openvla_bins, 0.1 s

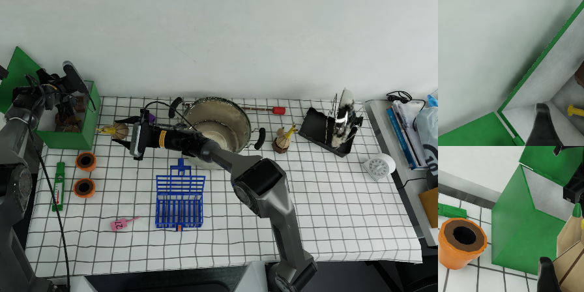R -287 -43 794, -97 -15 17, 15 -99 -3, 46. L -469 -166 846, -21 -25 95, 45 83 32, 49. Camera 864, 16 -45 -88

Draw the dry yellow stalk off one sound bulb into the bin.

128 128 128 128 128 128 1 133 133 120 125 130 133 122
